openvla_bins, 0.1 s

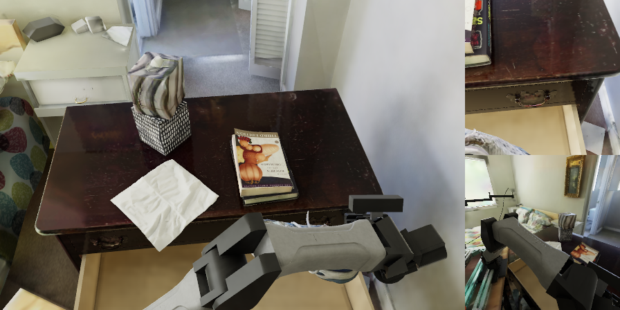R 260 196 853, 0 -18 98, 100 0 0, 31. Camera 860, 0 -67 -74

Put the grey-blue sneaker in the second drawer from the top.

128 137 137 128 127 127 0
